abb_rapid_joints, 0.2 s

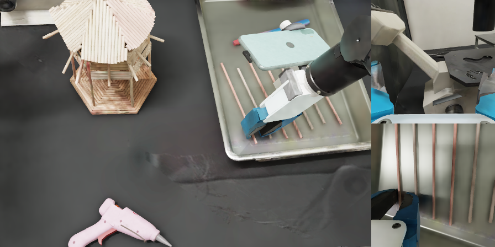R joints -3 88 -50 17 54 112, 269 -228 14, 11 19 -98, 15 -97 -18, 16. L joints 0 92 -37 -6 -51 144, 537 245 214, 100 -6 -3, -6 -99 -9, 116. Camera 5 32 697, 39 -18 -90, -19 -98 11
T_ROB_R: MoveAbsJ [-3.0,87.6,-50.4,17.4,53.7,112.2], vmax, fine, tool0;
T_ROB_R: g_MoveTo 16.0;
T_ROB_L: MoveAbsJ [-0.2,91.9,-37.4,-6.1,-50.7,144.4], vmax, fine, tool0;
T_ROB_L: g_MoveTo 116.4;

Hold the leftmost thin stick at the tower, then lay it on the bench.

T_ROB_R: MoveAbsJ [-2.4,88.6,-49.5,17.1,52.7,112.6], vmax, fine, tool0;
T_ROB_R: g_MoveTo 0.8;
